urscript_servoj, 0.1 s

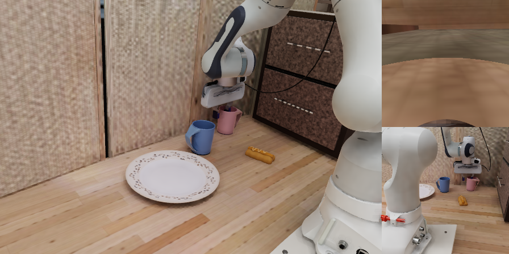R joints -11 35 -7 -112 4 147 25, 586 -202 84, -2 -5 -100, 0 -100 5, 45. Camera -153 626 505, 68 -62 -41, -64 -76 9
servoj([-0.1988, 0.6024, -0.1266, -1.9498, 0.0617, 2.5615, 0.4316])
rq_move(112)

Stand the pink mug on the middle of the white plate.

servoj([-0.1963, 0.6012, -0.1282, -1.9563, 0.0588, 2.5779, 0.4319])
rq_move(114)
